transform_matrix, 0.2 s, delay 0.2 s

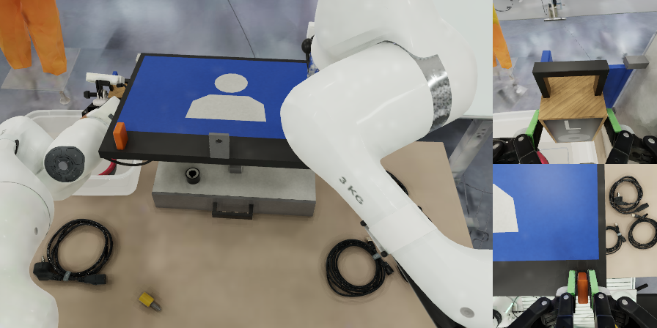R 459 -160 465, 21 0 -98, -4 -100 -1, 14. L 767 267 195, 88 -4 -48, -5 -100 0, 74. Camera 24 -54 1009, 58 2 -82, 3 -100 0
right matrix: 0.976 -0.035 0.213 0.459 -0.036 -0.999 -0.001 -0.160 0.213 -0.007 -0.977 0.465; gripper: 0.014
left matrix: 0.482 -0.047 0.875 0.767 -0.019 -0.999 -0.043 0.267 0.876 0.004 -0.482 0.195; gripper: 0.074

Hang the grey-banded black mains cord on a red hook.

right gripper: 0.000
left matrix: 0.482 -0.049 0.875 0.711 -0.021 -0.999 -0.044 0.271 0.876 0.003 -0.482 0.227; gripper: 0.068
